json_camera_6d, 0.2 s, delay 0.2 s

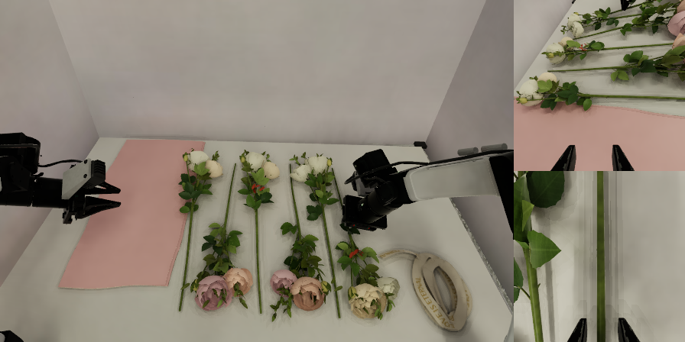R 235 131 854, -21 43 88, 97 20 14, 26. L -301 56 709, 80 12 59, 21 86 -47, 30. Camera 691, 1 -75 -66
{"right": {"position": [0.235, 0.131, 0.854], "rotation": [0.116, -0.881, 0.458, 0.970, 0.199, 0.137], "gripper": 0.026}, "left": {"position": [-0.301, 0.056, 0.709], "rotation": [0.560, -0.498, -0.662, 0.211, 0.858, -0.468], "gripper": 0.030}}

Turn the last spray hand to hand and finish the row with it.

{"right": {"position": [0.257, 0.046, 0.783], "rotation": [0.128, -0.918, 0.376, 0.959, 0.212, 0.191], "gripper": 0.034}, "left": {"position": [-0.301, 0.056, 0.709], "rotation": [0.560, -0.498, -0.662, 0.212, 0.859, -0.466], "gripper": 0.031}}
